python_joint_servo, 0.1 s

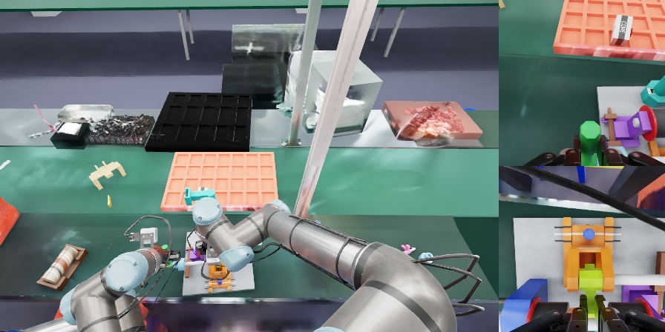R joints 130 -75 110 -129 -93 32, 345 144 89, 10 2 -99, -15 99 0, 11. L joints 34 -154 155 -107 -63 -240, 306 306 137, 51 5 -86, 13 -99 1, 20. Camera -59 10 974, 68 4 -73, 5 -100 0
right.servo_j([2.277, -1.307, 1.913, -2.259, -1.624, 0.557])
right.gripper.move(0.011)
left.servo_j([0.592, -2.686, 2.707, -1.860, -1.097, -4.192])
left.gripper.move(0.020)

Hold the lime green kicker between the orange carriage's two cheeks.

right.servo_j([2.277, -1.307, 1.913, -2.260, -1.624, 0.557])
right.gripper.move(0.000)
left.servo_j([0.603, -2.643, 2.700, -1.890, -1.115, -4.205])
left.gripper.move(0.000)
